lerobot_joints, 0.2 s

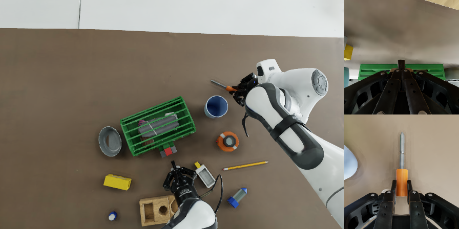R joints 7 28 -1 -105 34 143 -81, 683 -261 24, 17 37 -91, 90 -44 -2, 19. L joints -48 21 -21 -121 70 116 44, 393 -26 27, 70 30 -65, -39 92 0, 0. Camera 449 0 875, 16 -2 -99, 2 -100 2
{"right_j1.pos": 7.3, "right_j2.pos": 27.9, "right_j3.pos": -1.0, "right_j4.pos": -105.5, "right_j5.pos": 34.1, "right_j6.pos": 142.8, "right_j7.pos": -81.3, "right_grip.pos": 22, "left_j1.pos": -48.2, "left_j2.pos": 21.2, "left_j3.pos": -21.5, "left_j4.pos": -120.9, "left_j5.pos": 70.0, "left_j6.pos": 116.3, "left_j7.pos": 43.5, "left_grip.pos": 0}

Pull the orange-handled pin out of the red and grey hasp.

{"right_j1.pos": 5.9, "right_j2.pos": 29.9, "right_j3.pos": 0.4, "right_j4.pos": -104.0, "right_j5.pos": 36.7, "right_j6.pos": 143.8, "right_j7.pos": -85.2, "right_grip.pos": 0, "left_j1.pos": -48.2, "left_j2.pos": 21.2, "left_j3.pos": -21.5, "left_j4.pos": -120.9, "left_j5.pos": 70.0, "left_j6.pos": 116.3, "left_j7.pos": 43.5, "left_grip.pos": 0}
